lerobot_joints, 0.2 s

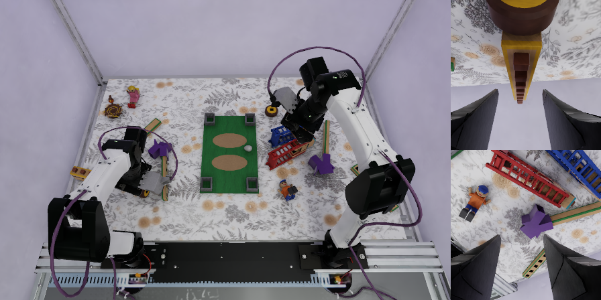R joints 14 99 103 -81 -11 -45, 321 -212 211, 18 24 -96, 87 -48 4, 49. L joints -5 77 50 -60 -16 100, 231 369 82, 8 29 -95, -97 23 -1, 53. Camera -169 11 944, 51 1 -86, 1 -100 -1
{"right_j1.pos": 14.5, "right_j2.pos": 98.6, "right_j3.pos": 102.8, "right_j4.pos": -80.6, "right_j5.pos": -11.0, "right_j6.pos": -45.5, "right_grip.pos": 54, "left_j1.pos": -4.6, "left_j2.pos": 77.3, "left_j3.pos": 50.4, "left_j4.pos": -60.1, "left_j5.pos": -16.3, "left_j6.pos": 99.8, "left_grip.pos": 59}

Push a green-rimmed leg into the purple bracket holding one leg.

{"right_j1.pos": 8.7, "right_j2.pos": 95.6, "right_j3.pos": 98.4, "right_j4.pos": -82.8, "right_j5.pos": -12.0, "right_j6.pos": -48.0, "right_grip.pos": 56, "left_j1.pos": -5.2, "left_j2.pos": 78.2, "left_j3.pos": 55.8, "left_j4.pos": -65.1, "left_j5.pos": -15.1, "left_j6.pos": 92.9, "left_grip.pos": 59}
